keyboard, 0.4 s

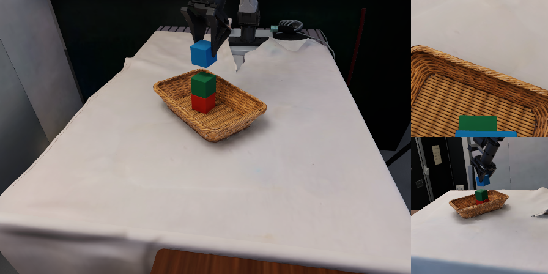R -5 284 725, -36 78 -52, -82 0 57, 44. Camera 453, -2 62 79, 100 3 0

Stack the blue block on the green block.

> x15
